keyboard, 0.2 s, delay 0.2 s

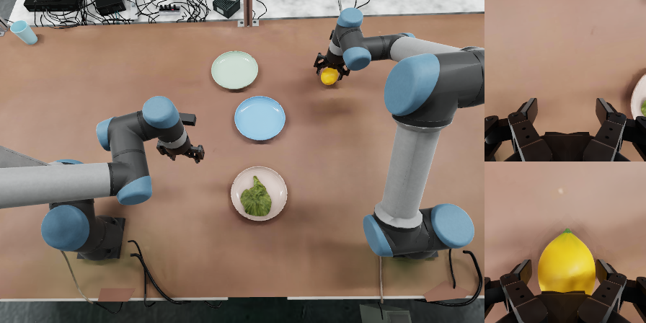R 329 991 787, 0 100 0, 94 0 -35, 79. L -214 867 367, 0 100 0, 99 0 -14, 71. Camera 1024, -3 93 38, 100 3 0

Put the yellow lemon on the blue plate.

R> x55
